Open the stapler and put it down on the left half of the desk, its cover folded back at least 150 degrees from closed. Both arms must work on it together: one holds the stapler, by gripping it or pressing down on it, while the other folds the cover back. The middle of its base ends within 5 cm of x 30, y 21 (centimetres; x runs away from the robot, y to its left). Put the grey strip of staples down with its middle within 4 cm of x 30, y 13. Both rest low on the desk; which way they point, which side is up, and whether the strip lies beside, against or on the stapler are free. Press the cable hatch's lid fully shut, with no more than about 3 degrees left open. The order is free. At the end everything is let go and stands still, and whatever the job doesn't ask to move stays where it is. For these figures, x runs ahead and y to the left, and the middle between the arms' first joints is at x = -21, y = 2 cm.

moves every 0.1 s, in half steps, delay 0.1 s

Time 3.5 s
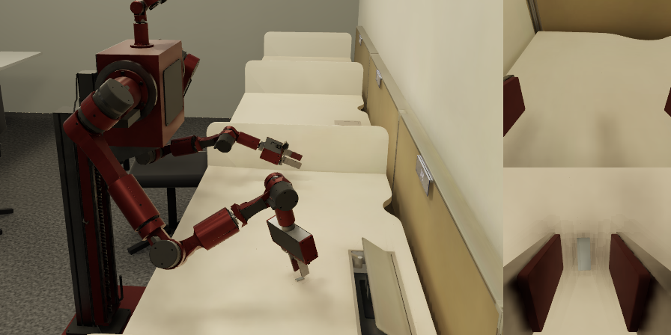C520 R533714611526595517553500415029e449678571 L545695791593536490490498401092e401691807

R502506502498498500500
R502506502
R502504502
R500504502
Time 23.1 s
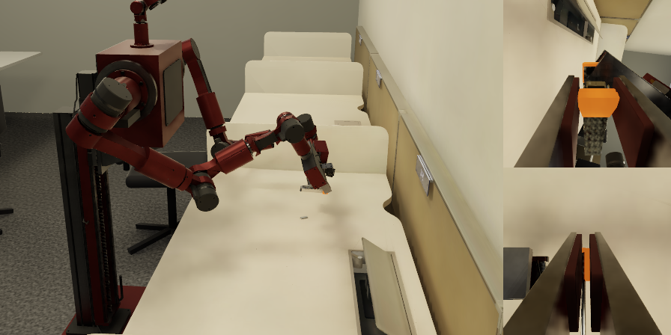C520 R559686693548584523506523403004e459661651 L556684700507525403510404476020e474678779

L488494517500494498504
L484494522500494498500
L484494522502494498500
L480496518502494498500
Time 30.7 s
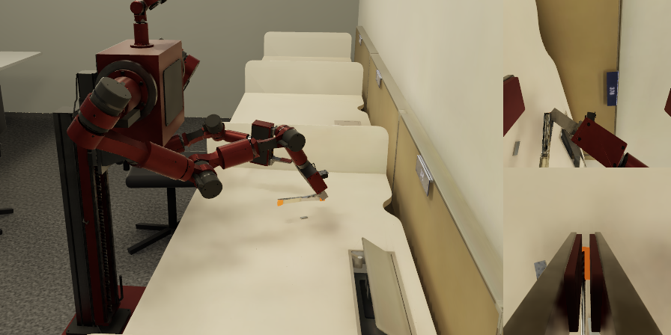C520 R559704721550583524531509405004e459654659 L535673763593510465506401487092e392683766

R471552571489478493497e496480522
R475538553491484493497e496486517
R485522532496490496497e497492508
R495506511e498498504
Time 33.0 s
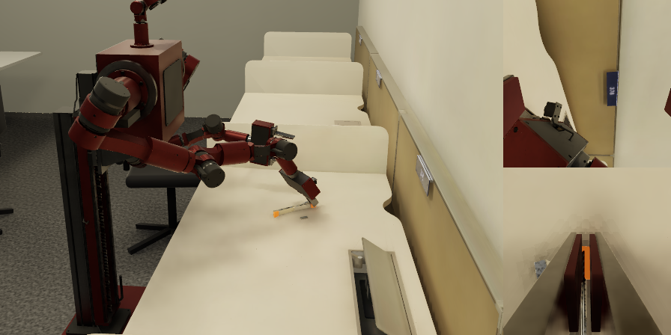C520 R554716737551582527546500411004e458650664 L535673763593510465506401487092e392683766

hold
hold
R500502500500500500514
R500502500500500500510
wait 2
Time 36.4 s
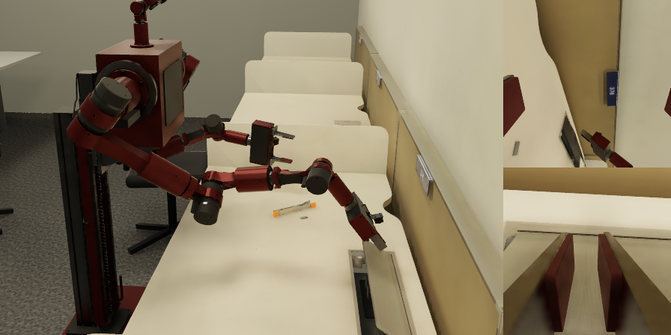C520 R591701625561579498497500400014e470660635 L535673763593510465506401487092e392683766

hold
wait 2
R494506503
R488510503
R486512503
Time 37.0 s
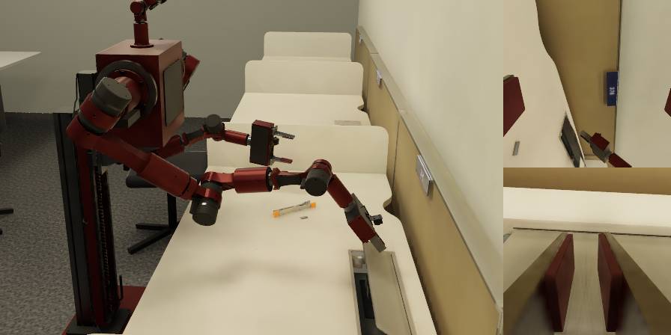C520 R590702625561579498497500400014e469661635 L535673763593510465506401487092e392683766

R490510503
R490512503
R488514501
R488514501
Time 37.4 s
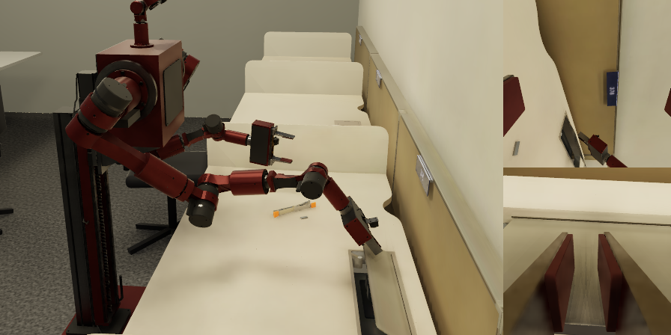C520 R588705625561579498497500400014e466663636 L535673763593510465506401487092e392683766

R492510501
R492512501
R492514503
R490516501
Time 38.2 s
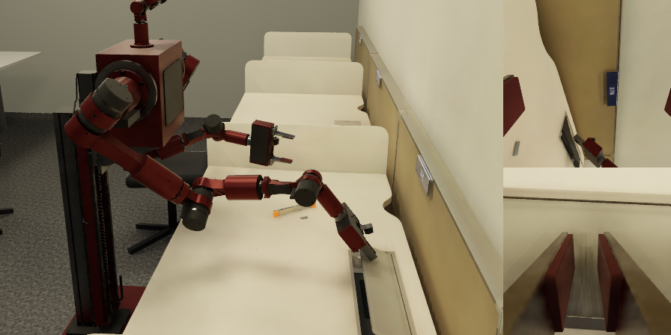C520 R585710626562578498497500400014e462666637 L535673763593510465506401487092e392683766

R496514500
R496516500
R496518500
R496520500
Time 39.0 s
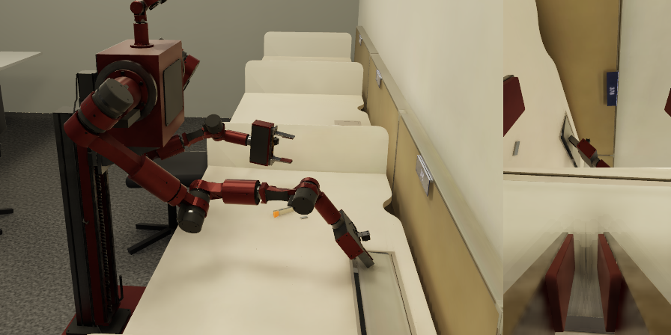C520 R583716627562578498498500400014e460667637 L535673763593510465506401487092e392683766

R500504500
R500504500
R500504500
R500504500
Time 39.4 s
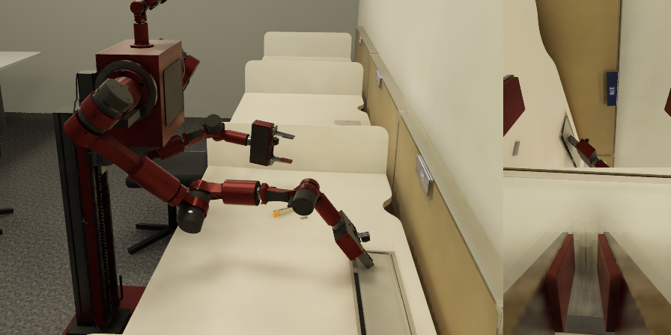C520 R583717627562579498498500400014e460667637 L535673763593510465506401487092e392683766

R500504500
R500504500
R500504500
R500504500
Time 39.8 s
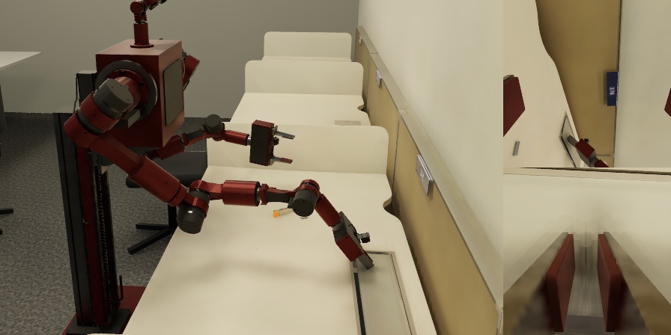C520 R583717627562579498498500400014e460668636 L535673763593510465506401487092e392683766

R500504500
R498504500
R498504500
R500500500
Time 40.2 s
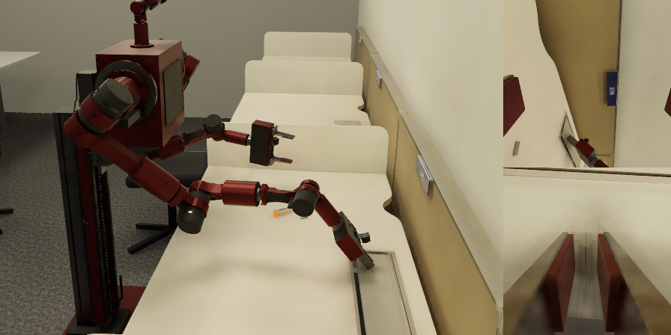C520 R584717627562578498498499400014e460668636 L535673763593510465506401487092e392683766

R500500500
R498502500
R498498498
hold
R494482501500500500526
R490464501500500500526
R468450503500500500540
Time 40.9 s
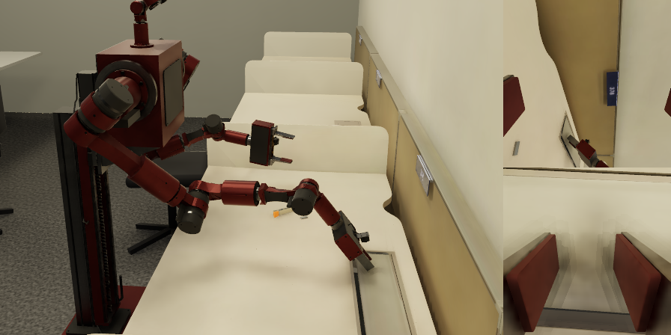C520 R583715626562579498497500400037e459668637 L535673763593510465506401487092e392683766

R444442507500500500540
R429442511500500500528
R421444510500500500514
R452472507
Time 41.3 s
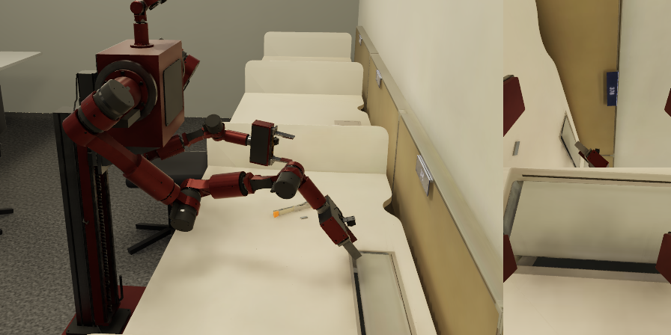C520 R570703627562579498497500400090e453669644 L535673763593510465506401487092e392683766

R488494501
hold
hold
hold
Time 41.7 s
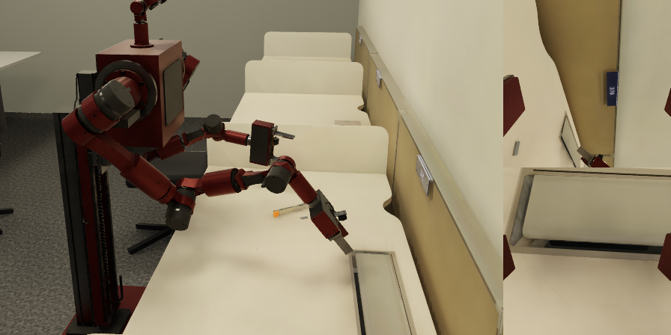C520 R566700628562579499498500400092e449670646 L535673763593510465506401487092e392683766

hold
hold
hold
hold
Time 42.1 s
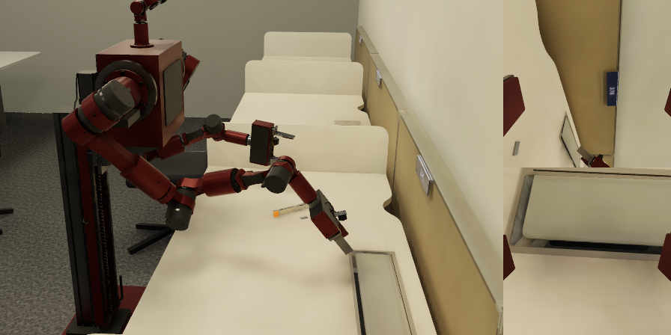C520 R566700628562579499498500400092e449670646 L535673763593510465506401487092e392683766

hold
hold
hold
hold
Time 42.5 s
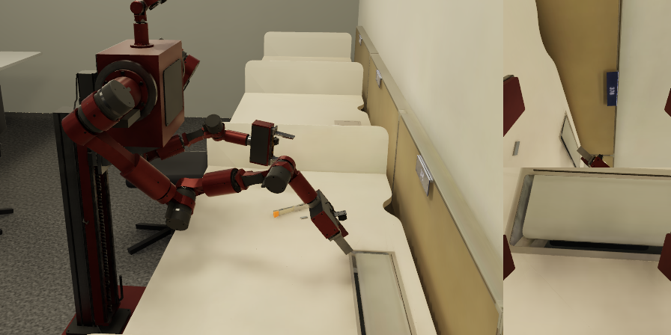C520 R566700628562579499498500400092e449670646 L535673763593510465506401487092e392683766

hold
hold
hold
hold
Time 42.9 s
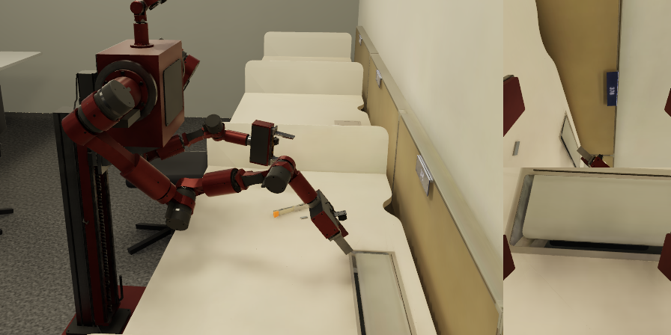C520 R566700628562579499498500400092e449670646 L535673763593510465506401487092e392683766

done
